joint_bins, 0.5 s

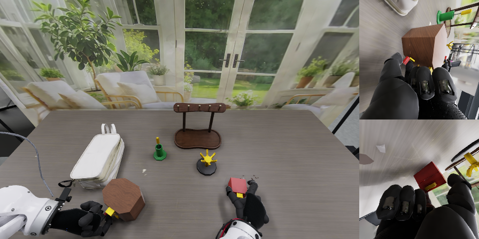R joints -110 -92 77 -87 -40 30 -44, 407 -224 30, 84 25 -48, -28 96 0, 67, tips -44 -109 210, -27 -192 207, -10 -118 108, 4 -116 107, 15 -113 96. L joints 90 -33 -60 -83 150 3 70, 325 247 28, 48 -14 -87, -27 -96 0, 20, tips -13 144 196, -3 158 183, -8 128 111, 4 125 96, 20 119 86. Camera 167 -8 616, 73 1 -68, 2 -100 0

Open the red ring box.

128 128 128 128 128 128 128 128 133 125 128 133 134 128 128 128 128 128 128 128 128 128 128 156 154 118 93 104 114 94 102 125 126 129 127 131 130 128 128 128 128 128 128 128 128 128
